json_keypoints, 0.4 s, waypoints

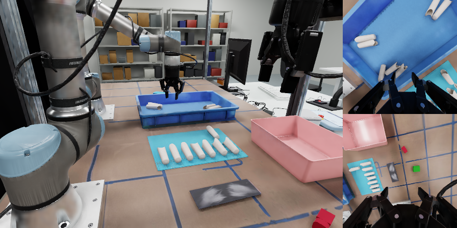R 496 -461 350, -7 1 -100, -21 -98 0, 87. L 436 190 137, -1 1 -100, 79 -62 -1, 51. Camera 213 -791 448, 20 90 -37, 98 -22 1
{"right": {"points": [504.1, -463.0, 469.7, 506.7, -408.8, 350.0, 484.5, -513.6, 350.0]}, "left": {"points": [437.2, 188.8, 256.6, 464.3, 168.4, 136.2, 408.6, 212.1, 137.1]}}

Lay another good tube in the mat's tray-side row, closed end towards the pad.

{"right": {"points": [504.2, -462.8, 469.8, 506.7, -408.6, 350.1, 484.7, -513.5, 350.1]}, "left": {"points": [338.9, 257.3, 224.4, 360.4, 229.5, 104.4, 316.5, 284.6, 104.5]}}
